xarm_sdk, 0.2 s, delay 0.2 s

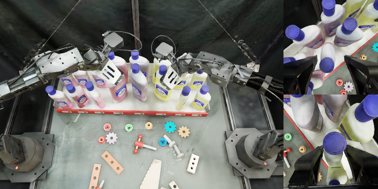R 265 -111 193, 29 39 -87, 80 -61 0, 43. L 258 88 255, 36 -33 -87, -67 -74 0, 53. Camera -140 -20 875, 44 1 -90, -1 -100 -2
right.set_servo_cartesian([265.4, -111.2, 193.4, 179.9, -29.1, 52.8])
right.set_gripper_position(675)
left.set_servo_cartesian([258.0, 87.8, 254.6, 179.7, -29.5, -41.7])
left.set_gripper_position(831)

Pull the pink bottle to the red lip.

right.set_servo_cartesian([223.8, -104.2, 204.6, 180.0, -29.8, 53.3])
right.set_gripper_position(0)
left.set_servo_cartesian([256.7, 90.4, 222.2, 180.0, -29.1, -41.9])
left.set_gripper_position(850)
